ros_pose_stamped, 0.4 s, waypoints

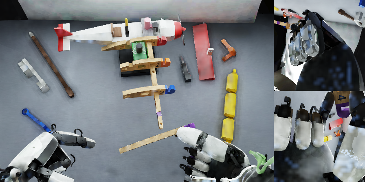R 363 -41 138, 81 55 19, -23 0 97, 29, tips 38 99 69, 40 46 76, 25 72 4, 40 72 -9, 54 69 -26. L 296 148 130, 17 -98 -7, 92 18 -34, 88, tips 22 -127 72, 28 -15 77, 17 -69 6, 31 -69 -8, 46 -70 -20. Camera 169 52 745, 44 0 -90, 0 -100 0
right_pose: {position: {x: 0.3627, y: -0.0415, z: 0.1378}, orientation: {x: 0.261, y: 0.579, z: 0.659, w: 0.402}}
right_gripper: {position: 0.0292}
right_thumb: {thumb_x: 0.0383, thumb_y: 0.0990, thumb_z: 0.0692}
right_index: {index_x: 0.0403, index_y: 0.0455, index_z: 0.0758}
right_middle: {middle_x: 0.0251, middle_y: 0.0724, middle_z: 0.0041}
right_ring: {ring_x: 0.0395, ring_y: 0.0723, ring_z: -0.0086}
right_little: {little_x: 0.0545, little_y: 0.0688, little_z: -0.0256}
left_pose: {position: {x: 0.2955, y: 0.1476, z: 0.1298}, orientation: {x: 0.369, y: 0.631, z: -0.523, w: 0.439}}
left_gripper: {position: 0.0878}
left_thumb: {thumb_x: 0.0217, thumb_y: -0.1273, thumb_z: 0.0722}
left_index: {index_x: 0.0283, index_y: -0.0147, index_z: 0.0766}
left_middle: {middle_x: 0.0174, middle_y: -0.0688, middle_z: 0.0059}
left_ring: {ring_x: 0.0315, ring_y: -0.0690, ring_z: -0.0076}
left_little: {little_x: 0.0459, little_y: -0.0697, little_z: -0.0204}

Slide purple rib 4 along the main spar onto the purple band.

right_pose: {position: {x: 0.3568, y: -0.0196, z: 0.1073}, orientation: {x: 0.389, y: 0.578, z: 0.591, w: 0.405}}
right_gripper: {position: 0.0148}
right_thumb: {thumb_x: 0.0383, thumb_y: 0.0994, thumb_z: 0.0693}
left_pose: {position: {x: 0.2955, y: 0.1473, z: 0.1300}, orientation: {x: 0.369, y: 0.631, z: -0.523, w: 0.439}}
left_gripper: {position: 0.0935}
left_thumb: {thumb_x: 0.0219, thumb_y: -0.1268, thumb_z: 0.0722}
left_index: {index_x: 0.0284, index_y: -0.0152, index_z: 0.0765}
